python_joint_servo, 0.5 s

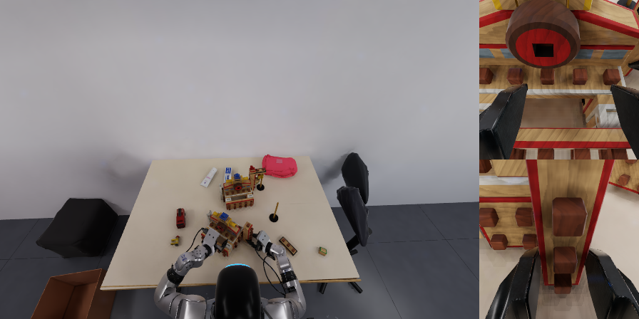R joints -24 -32 10 1 21 16 46, 321 -56 42, 50 82 -27, 85 -52 0, 31. L joints -30 48 -5 -38 -81 64 29, 295 84 110, 73 -46 -50, -53 -85 1, 66. Camera -61 -8 1004, 70 1 -72, 2 -100 1
right.servo_j([-0.417, -0.557, 0.179, 0.021, 0.371, 0.276, 0.809])
right.gripper.move(0.031)
left.servo_j([-0.526, 0.833, -0.093, -0.672, -1.407, 1.111, 0.509])
left.gripper.move(0.066)

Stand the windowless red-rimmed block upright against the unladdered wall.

right.servo_j([-0.421, -0.547, 0.188, 0.039, 0.356, 0.256, 0.804])
right.gripper.move(0.000)
left.servo_j([-0.584, 0.781, -0.201, -0.565, -1.251, 1.062, 0.431])
left.gripper.move(0.067)
